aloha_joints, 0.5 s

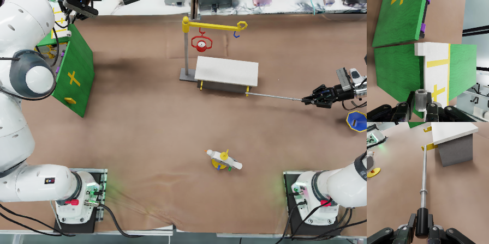R joints 14 22 -43 -136 59 98 -143, 387 -535 89, -4 83 -55, 94 -15 -30, 19. L joints 3 44 -27 -61 55 80 151, 699 543 297, -13 67 -73, -9 72 68, 18. Camera -38 26 1051, 32 2 -95, 0 -100 -2
[0.060, 0.764, -0.473, -1.066, 0.953, 1.391, 2.628, 0.22, 0.250, 0.390, -0.750, -2.375, 1.024, 1.703, -2.493, 0.23]

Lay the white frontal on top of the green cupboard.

[0.058, 0.756, -0.472, -1.087, 0.991, 1.393, 2.595, 0.00, 0.250, 0.390, -0.750, -2.375, 1.024, 1.702, -2.494, 0.00]
